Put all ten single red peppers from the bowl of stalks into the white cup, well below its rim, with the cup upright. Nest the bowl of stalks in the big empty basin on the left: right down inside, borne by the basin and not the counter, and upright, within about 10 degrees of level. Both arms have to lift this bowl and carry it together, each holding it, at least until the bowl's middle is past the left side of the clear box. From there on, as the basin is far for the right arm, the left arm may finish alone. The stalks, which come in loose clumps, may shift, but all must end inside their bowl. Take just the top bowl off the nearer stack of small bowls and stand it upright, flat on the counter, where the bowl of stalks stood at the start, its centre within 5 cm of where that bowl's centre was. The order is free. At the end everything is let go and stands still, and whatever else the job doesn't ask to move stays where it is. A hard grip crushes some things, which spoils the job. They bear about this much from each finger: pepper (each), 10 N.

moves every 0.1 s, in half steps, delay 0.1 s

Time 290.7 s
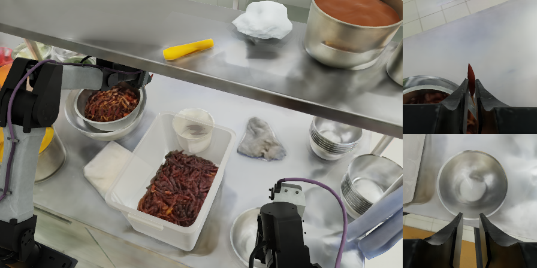C551 R535666310512569572599500484021 L456674453556545569574511433009

L613524494529580513500
L608538478517576513500
L598548456499570514500
L589554439486564515500
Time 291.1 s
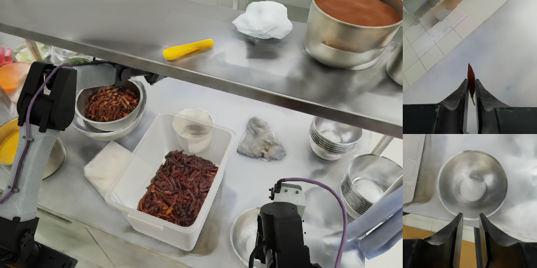C551 R535666310512569572599500484021 L472671456576538553546527415009

L580558416476560514500
L575562399468558516500
L574572373458554518500
L574576350451552519500
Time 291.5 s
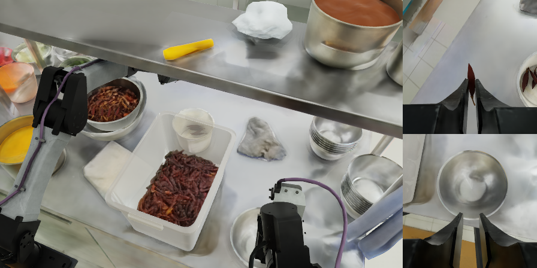C551 R535666310512569572599500484021 L486669448583545531522525406009

L555608358452540527500
L537634377457526534500
L508656409466514539500
L487664439475504543500
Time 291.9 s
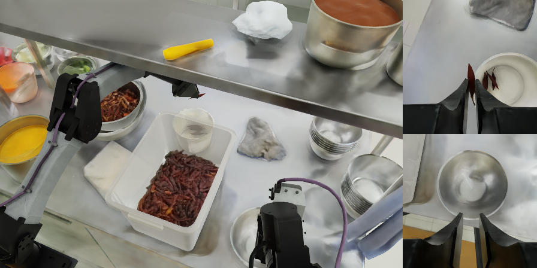C551 R535666310512569572599500484021 L498678428580560507502509400009

L473648464485500541500
L471628475493500538500
L473602474493502528506
L475588472489502520506
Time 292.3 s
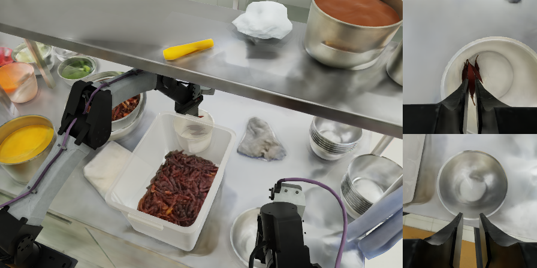C551 R535666310512569572599500484021 L496692424569572505502505400009

L491514497498504498505
L504444522506506479500
L508388535509508462500
L511342541510512445500
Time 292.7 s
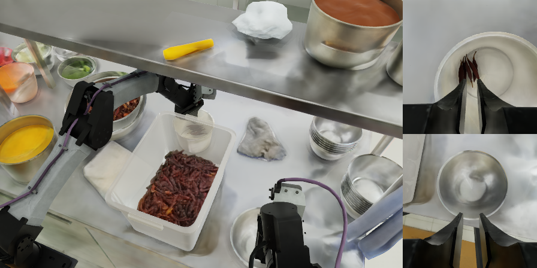C551 R535666310512569572599500484021 L496693423569573504501505400014

L482338580524504443508
L456360614533494445508
L426408631541480456505
L413446638543468466500
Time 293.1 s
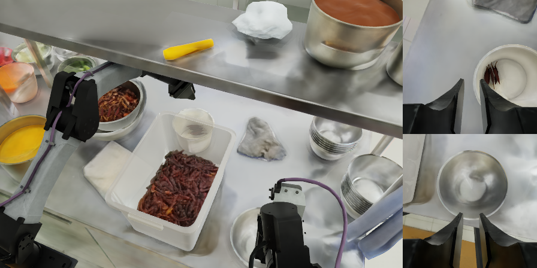C551 R535666310512569572599500484021 L490672438582554518509519402021

L410462620541460470500
L413446613544456472500
L402430599538444475500
L389416595532432474500
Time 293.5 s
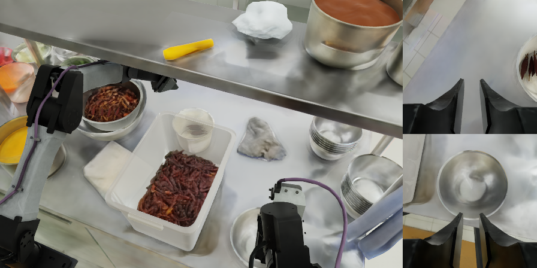C551 R535666310512569572599500484021 L476676449580546538529525408021

L368420577515418473500
L353434565503410473500
L332478528474396478500
L317516499450386481500
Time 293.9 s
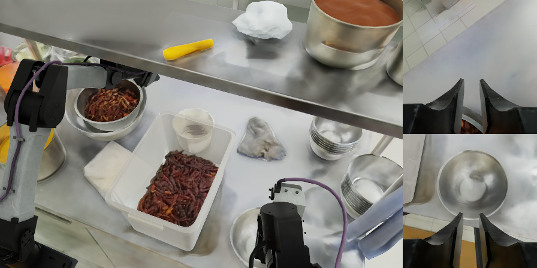C551 R535666310512569572599500484021 L455672455560542569567520429021

L324534473445388486500
L335544455443396490500
L373596428437422501500
L404642406430446509500
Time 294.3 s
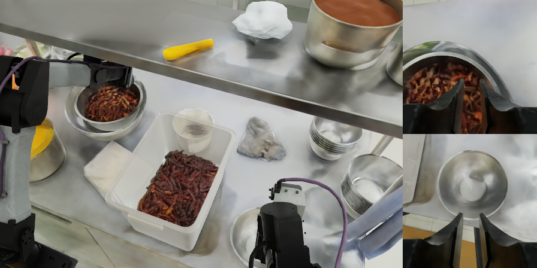C551 R535666310512569572599500484021 L435675451529557577593504463021

L437624424445468508500
L458594447461482507500
L470570471477488506500
L474560482483492505500
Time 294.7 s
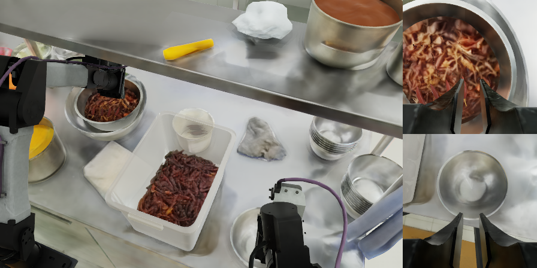C551 R535666310512569572599500484021 L428684442516572567597500477021

L477556488487494504500
L479554487486496503500
L480546489488496502500
L485528495492498501500
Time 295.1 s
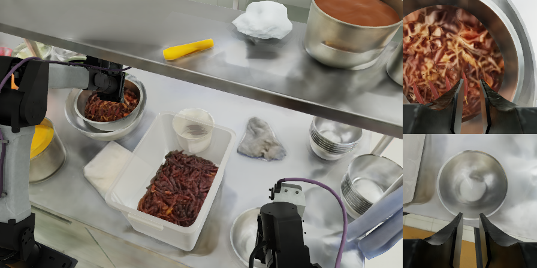C551 R535666310512569572599500484021 L426689440514576564598500479021

L492506501
L501494506
L505492507
L505492507
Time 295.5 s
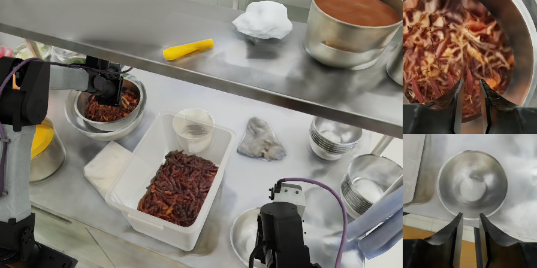C551 R535666310512569572599500484021 L424692439512578561598500481021

L505492507
L505492507
L505492507
L503492506
L503496504
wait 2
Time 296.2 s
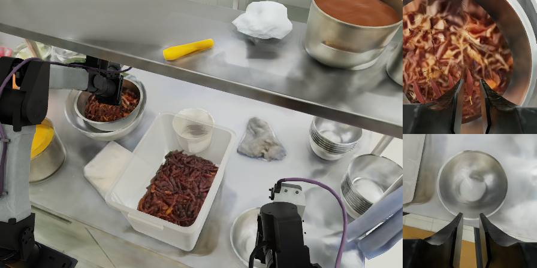C551 R535666310512569572599500484021 L425692440512578562598500481021

L499514496498496500500
L495530493494492501500
L492540489492490501500
L488546490492488501500
L490532492494490501500
L493516497498492500500
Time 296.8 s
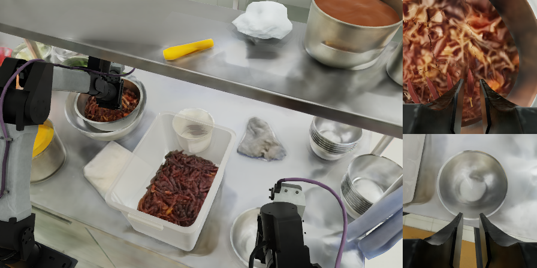C551 R535666310512569572599500484021 L424697438510580559599500483021

L496506499500494500500
L496504501500494500500
L496504501
L496504499
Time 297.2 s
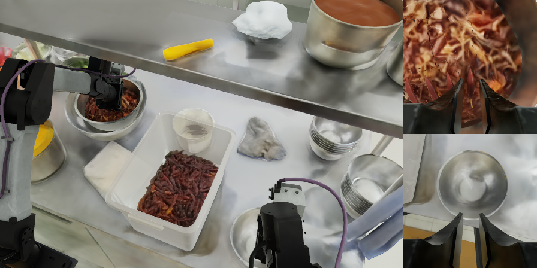C551 R535666310512569572599500484021 L424698438510580559599500485021

L496504501
L498504500
hold
hold
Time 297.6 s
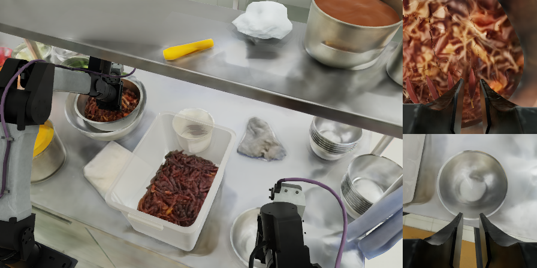C551 R535666310512569572599500484021 L423698438508580559599500486021

hold
hold
L500500500500500500487
L500500500500500500487
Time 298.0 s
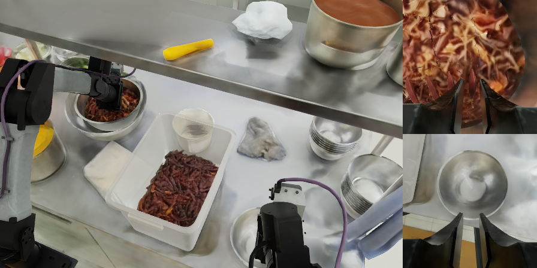C551 R535666310512569572599500484021 L423698438508580559599500487016

L500500500500500500492
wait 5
L502456512510500498500
L504412524520500496500
L507384537530500495500
L509356549539500493500
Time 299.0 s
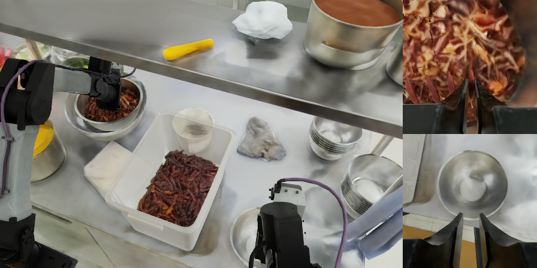C551 R535666310512569572599500484021 L423697438508580559599500487009

L509346549545500492500
L507352539547500491500
L504380522539500493500
L502406512532500496500
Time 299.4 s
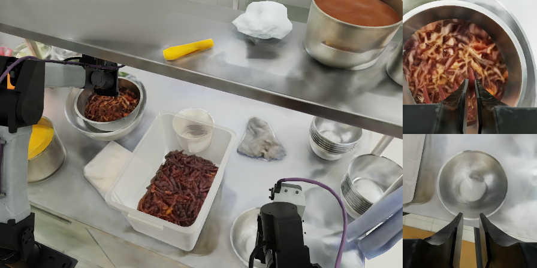C551 R535666310512569572599500484021 L424682444510569572599499487009

L499466496512500500500
L497514482494500503500
L494514481492500501500
L497510482494500501500
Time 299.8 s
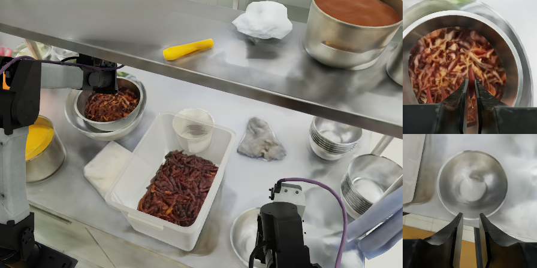C551 R535666310512569572599500484021 L424680445510565575599499487009

L497510484
L497510484494502501500
L497510484494502501500
L499510484494502501500
L499510484
L499506486
L501500492
